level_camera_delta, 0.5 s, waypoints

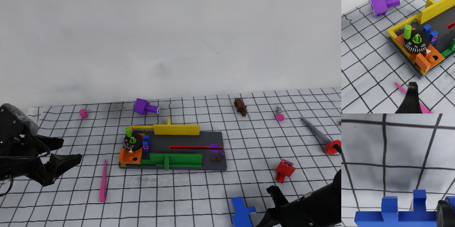R 186 525 128, -49 87 -6, 11 0 -99, 12. L -235 372 250, 49 63 60, 78 -1 -63, 61. Camera 577, -3 72 69, 100 4 0

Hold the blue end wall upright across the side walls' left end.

R498492499500499501488 L500500500500500500499
